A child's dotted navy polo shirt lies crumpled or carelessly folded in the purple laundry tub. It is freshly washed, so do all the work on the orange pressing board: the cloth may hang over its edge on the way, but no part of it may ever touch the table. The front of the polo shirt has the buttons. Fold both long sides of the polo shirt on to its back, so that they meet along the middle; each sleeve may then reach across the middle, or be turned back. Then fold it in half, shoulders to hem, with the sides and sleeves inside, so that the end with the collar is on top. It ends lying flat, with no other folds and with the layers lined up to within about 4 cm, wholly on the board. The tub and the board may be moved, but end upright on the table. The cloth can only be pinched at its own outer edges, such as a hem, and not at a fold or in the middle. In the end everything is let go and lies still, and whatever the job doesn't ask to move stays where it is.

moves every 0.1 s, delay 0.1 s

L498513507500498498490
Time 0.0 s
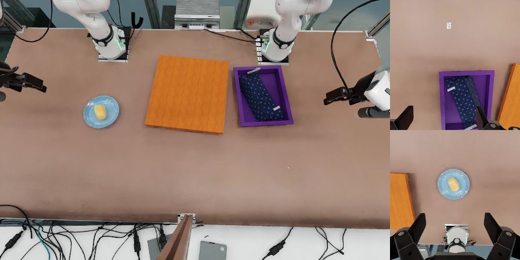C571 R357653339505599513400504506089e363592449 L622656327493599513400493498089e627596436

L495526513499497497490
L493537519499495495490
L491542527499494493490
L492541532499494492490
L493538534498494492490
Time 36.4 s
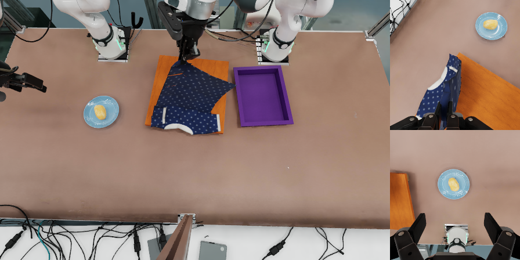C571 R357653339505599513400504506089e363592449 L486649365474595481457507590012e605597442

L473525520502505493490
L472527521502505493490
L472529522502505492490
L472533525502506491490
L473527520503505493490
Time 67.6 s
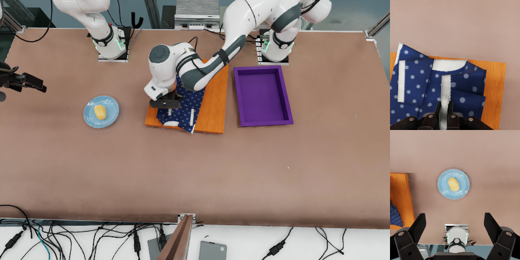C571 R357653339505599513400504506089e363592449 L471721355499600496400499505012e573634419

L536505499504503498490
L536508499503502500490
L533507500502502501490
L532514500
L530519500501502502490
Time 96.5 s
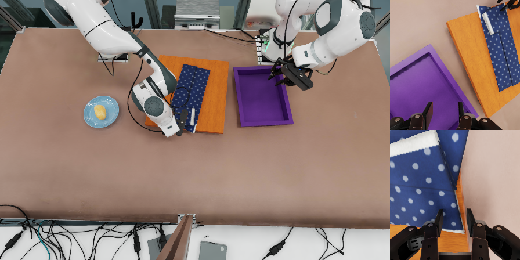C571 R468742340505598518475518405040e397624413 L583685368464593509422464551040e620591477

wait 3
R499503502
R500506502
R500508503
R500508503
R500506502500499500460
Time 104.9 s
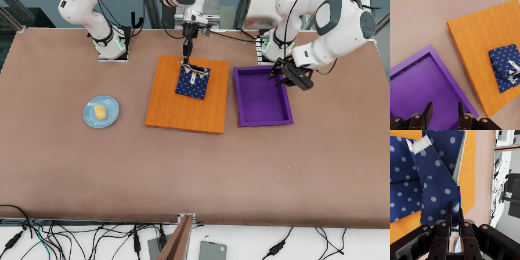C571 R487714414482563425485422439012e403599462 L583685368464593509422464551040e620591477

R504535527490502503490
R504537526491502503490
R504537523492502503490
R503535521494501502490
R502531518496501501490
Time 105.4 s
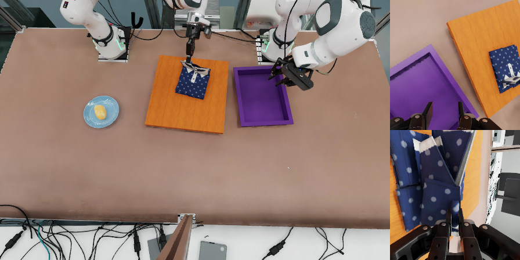C571 R489727424480555419487417446012e415607463 L583685368464593509422464551040e620591477

R500520511497501501490
R498511506
R496510505500501500528
R493510503501501500528
R492510503501501500528
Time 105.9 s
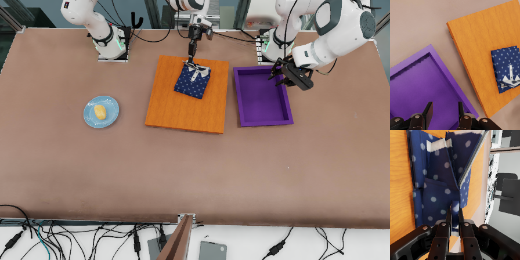C571 R491730426479553418487415449024e420611463 L583685368464593509422464551040e620591477

R493509503501501500516
R495504502
R497500502
R497499501
R497499501
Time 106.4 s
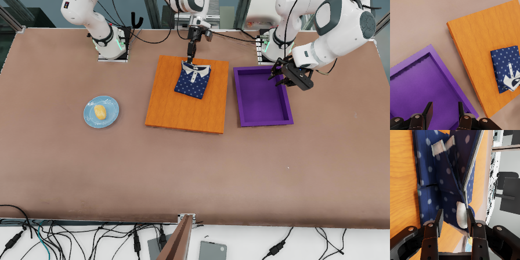C571 R490732427479553418487415449040e421612463 L583685368464593509422465551040e620591477

R496498500
R497498500
R497497500
R498497500
R502484516
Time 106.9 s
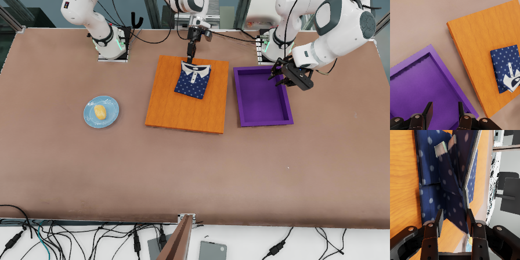C571 R490733427479553418487415448040e420611464 L583685368464593509422465551040e620591477

R507471533
R508455536507500498500
R508442532513500497500
R506433519519500497500
R504429507523499496500
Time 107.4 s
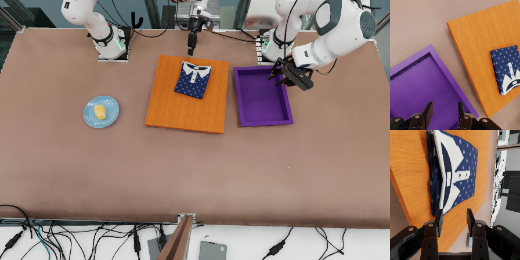C571 R492722439480562424483422440040e413606466 L583685368464593509422465551040e620591477

R501431500525498495500
R497435498525498495500
R495455498517497497500
R495475499509497499500
R495493502503497501500
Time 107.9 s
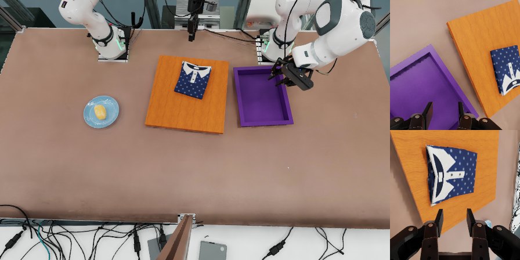C571 R494699439486581444477442422040e396595468 L583685368464593509422465551040e620591477

R497504504502497502500
R499505503502498503500
R500502501502498502500
hold
R502500499
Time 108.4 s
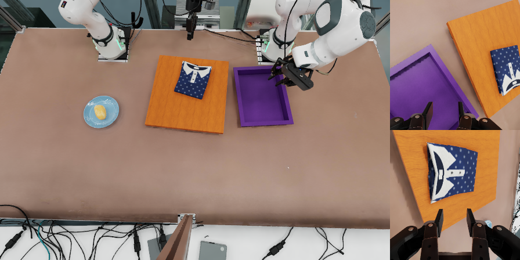C571 R492700440486582444479442421040e393594468 L583685368464593509422465551040e620591477

R502499499
R503499500
R503499501
R503499501
R503499501
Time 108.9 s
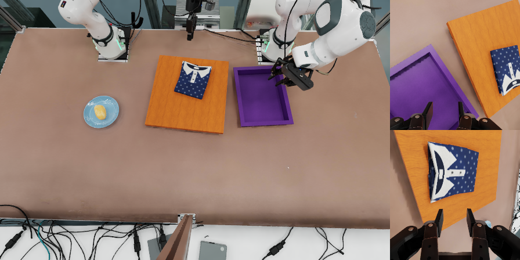C571 R492700440486582445480443420040e393594468 L583685368464593509422465551040e620591477

R502500500
hold
hold
hold
hold
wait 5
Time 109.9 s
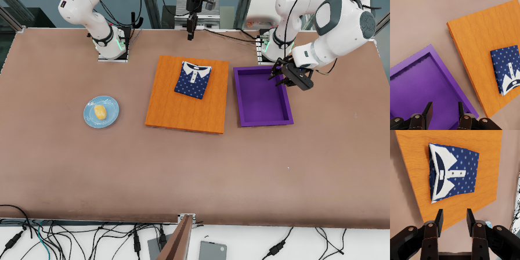C571 R493700440486582445480443420040e394594468 L583685368464593509422465551040e620591477

hold
hold
hold
hold
hold
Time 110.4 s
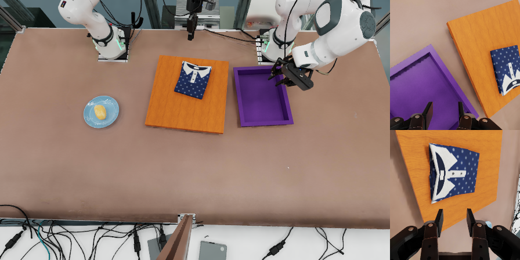C571 R493700440486582445480443420040e394594468 L583685368464593509422465551040e620591477

done
